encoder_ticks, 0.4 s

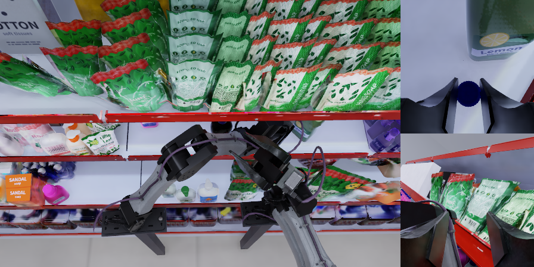R joints 15 7 7 65 -36 14, 88 -95 392, 17 66 73, 64 -64 43, 52. L joints -64 130 83 19 -5 -2, 281 -301 47, 47 -75 -47, -85 -53 0, 29. Camera -232 28 1178, 42 -3 -91, -7 -100 0
2214,2131,2128,2793,1633,2206,52,1325,3529,2997,2261,1993,2020,29

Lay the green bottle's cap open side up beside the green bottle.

2214,2131,2128,2793,1633,2206,52,1305,3597,3039,2302,1964,2011,0
